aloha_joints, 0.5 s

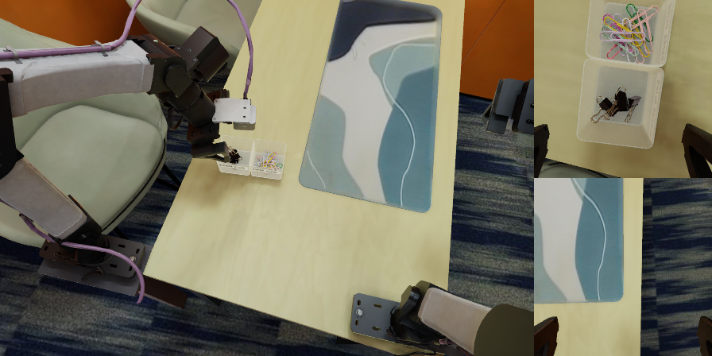R joints -14 74 90 -79 -5 -11, 270 -362 301, 47 -2 -88, -4 -100 1, 90. L joints -30 94 63 -45 16 46, 271 103 97, 7 -37 -93, -98 -21 1, 90. Camera -89 -66 707, 43 9 -90, 22 -98 0
[-0.516, 1.633, 1.098, -0.777, 0.286, 0.804, 1.00, -0.243, 1.285, 1.572, -1.375, -0.089, -0.185, 1.00]

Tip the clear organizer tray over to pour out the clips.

[-0.513, 1.663, 1.133, -0.807, 0.349, 0.932, 1.00, -0.243, 1.285, 1.572, -1.375, -0.089, -0.185, 1.00]
